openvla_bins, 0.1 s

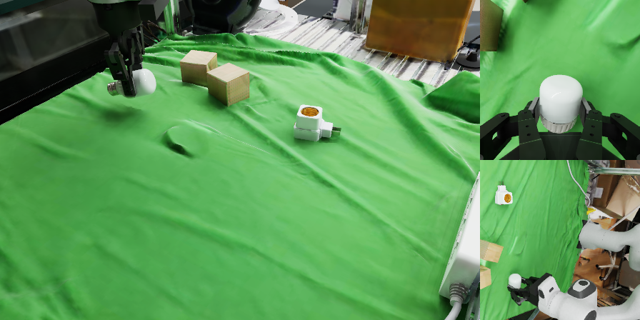R -199 -149 761, 4 77 63, -10 63 -77, 47. Camera 418, -3 -78 -62

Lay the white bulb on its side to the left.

125 128 130 128 128 128 20
